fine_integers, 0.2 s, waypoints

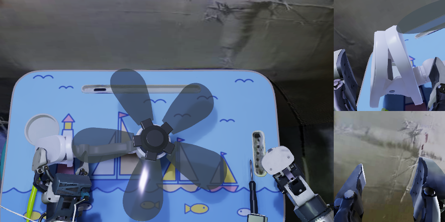R 330 -187 174, 91 41 1, -9 18 98, 59. L 421 226 103, 99 -13 1, -11 -87 -49, 92. Camera 130 51 1148, 31 -5 -95, -16 -99 0
32976,-18693,17354,7930,15527,13683,5906,42127,22621,10345,-19347,6420,-20298,9201

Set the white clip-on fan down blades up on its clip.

32969,-18694,17349,7918,15533,13679,6056,39441,23160,10075,-19419,6434,-20210,9290
